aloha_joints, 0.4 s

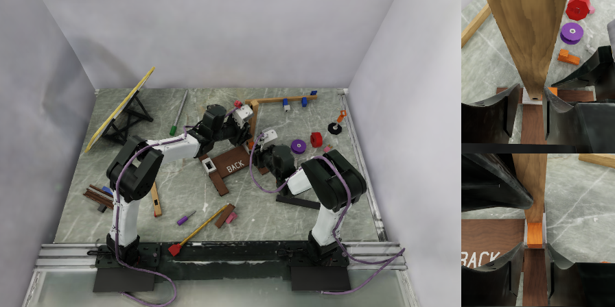R joints 25 104 27 60 -4 -1, 380 -121 55, 84 46 -28, 48 -88 1, 29. L joints -39 118 76 19 21 8, 415 -90 123, 47 -82 -34, -87 -50 1, 32. Camera -180 -11 963, 51 -2 -86, -1 -100 1
[-0.675, 2.055, 1.332, 0.332, 0.363, 0.140, 0.37, 0.431, 1.813, 0.477, 1.042, -0.067, -0.024, 0.33]

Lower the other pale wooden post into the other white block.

[-0.661, 2.016, 1.289, 0.340, 0.386, 0.147, 0.36, 0.426, 1.765, 0.434, 1.047, -0.071, -0.025, 0.33]
